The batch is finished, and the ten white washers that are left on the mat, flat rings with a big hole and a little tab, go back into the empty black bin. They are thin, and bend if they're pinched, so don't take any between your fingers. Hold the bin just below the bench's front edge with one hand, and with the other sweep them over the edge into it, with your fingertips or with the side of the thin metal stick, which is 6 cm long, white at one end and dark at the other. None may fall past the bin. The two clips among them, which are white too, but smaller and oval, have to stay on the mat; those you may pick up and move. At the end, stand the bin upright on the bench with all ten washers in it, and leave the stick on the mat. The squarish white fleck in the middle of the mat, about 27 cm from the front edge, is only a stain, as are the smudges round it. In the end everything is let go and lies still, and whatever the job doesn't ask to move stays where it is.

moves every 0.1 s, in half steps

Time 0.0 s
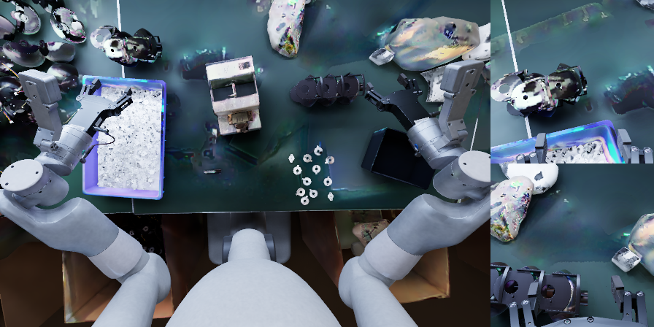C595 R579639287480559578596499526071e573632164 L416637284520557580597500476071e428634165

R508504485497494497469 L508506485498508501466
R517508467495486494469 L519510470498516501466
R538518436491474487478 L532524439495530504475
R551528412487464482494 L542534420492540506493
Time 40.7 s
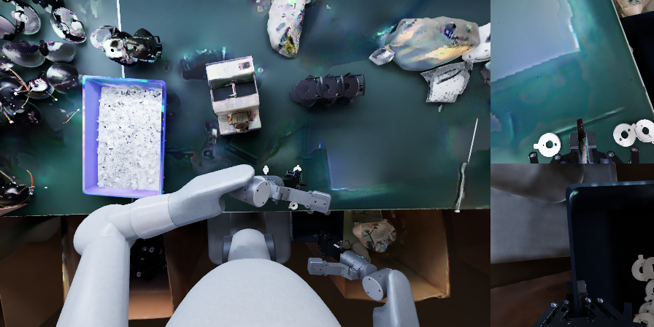C595 R560703161458590509498489599003e570587102 L538674217563577490484500401008e421623201

L491498508e495506488
L496502501e501506489
L501504489
L502504490
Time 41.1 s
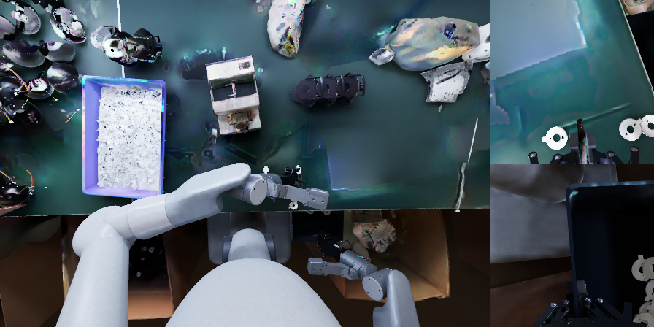C595 R560703161458590509498489599003e570587102 L537674219563577491485501401008e420623200

L502504490
L502504490
L499504493
L499502496
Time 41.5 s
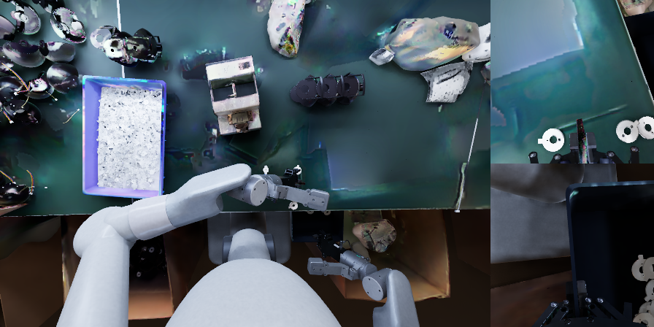C595 R560703161458590509498489599003e570587102 L537674218564577491485500401008e421623200

hold
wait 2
R482500500 L502510524500502500493
R465500499 L504520551500504500493
R450498503 L509526590503506500493
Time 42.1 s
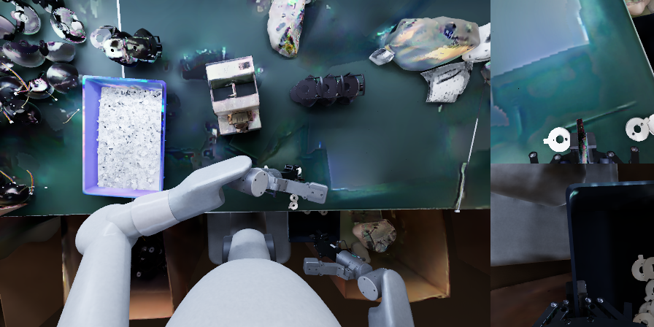C595 R556704161458590509497489599003e568587101 L538678223563576488483498402008e423623202

R449498502 L510528610503506500493
R448498500 L505534580
R448498500e497492497 L504536541
R448498500e506490498 L502526512
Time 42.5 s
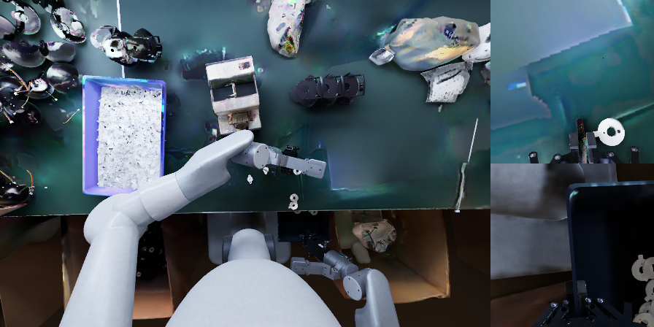C595 R546704161458590509498489599003e565586100 L539685235563577487481499402008e428621207

R448498497 L501512504
R457498499 L500504494
R464496501 L501504489
R481498503e520496502 L501504473
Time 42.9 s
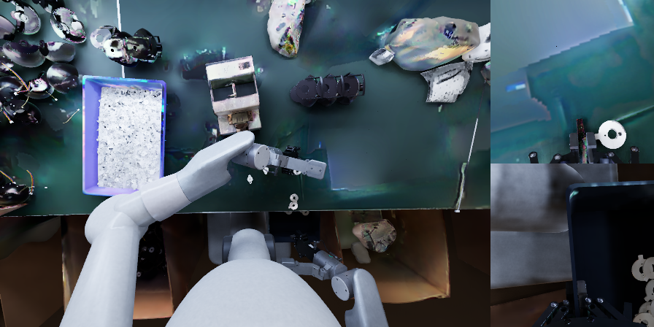C595 R538704161458590509498489599003e564585100 L539685234563576488481500402008e428621206

R491498502e529496504 L499504462
L500504448e488518468
L499504440e487520461
L498504433
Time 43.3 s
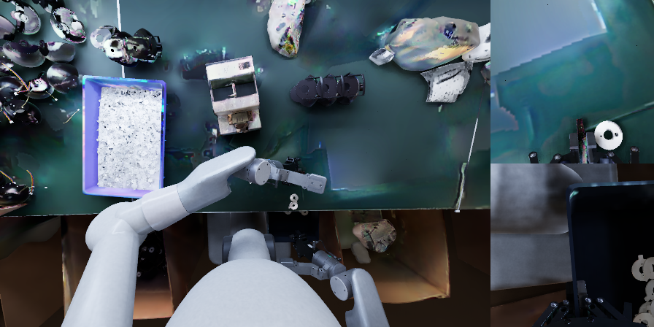C595 R538704161458590509498489599003e567585100 L540685224563577488481500402008e426624201

L498504436500498500493
L498504436
Re515498503 L497504432
Re518498503 L495504433
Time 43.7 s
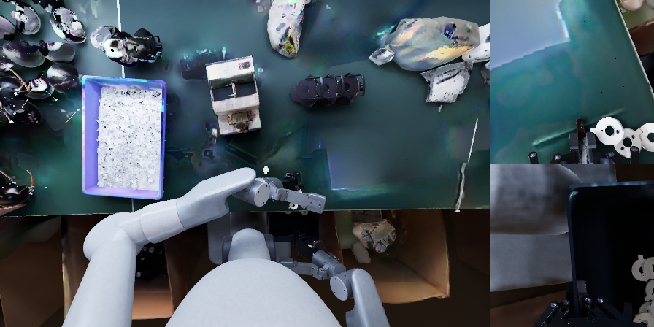C595 R538704161458590509498489599003e568585101 L540685212563576489482501402008e423627194

L495504436
L495504436
L494504434
L494504434498498501493
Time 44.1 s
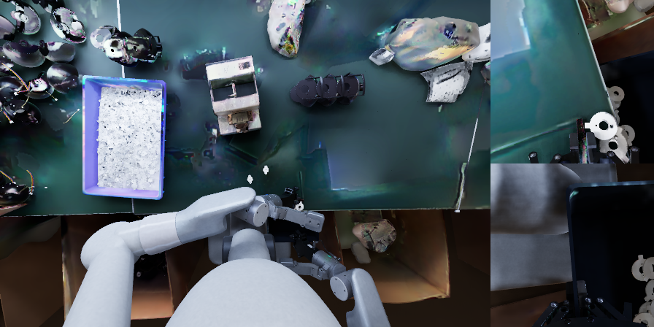C595 R538703161458590509498489599003e569584101 L539685200564577490482501402008e421628188

L494504434
L494504450
L496504467
L492482491
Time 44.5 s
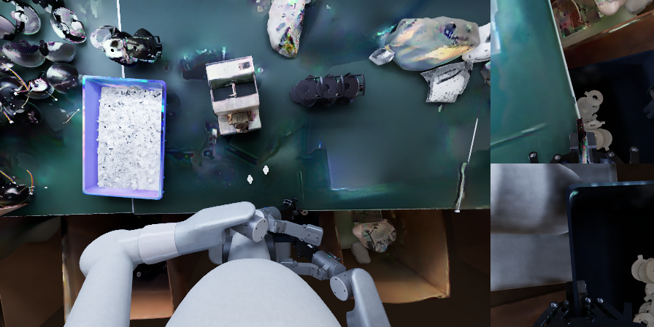C595 R538703161458590509498489599003e569584101 L538685192563577489483500401008e419629184

L490460501
L459454535
L426462571502498499493e438470511
L414472584504496502493e430464507
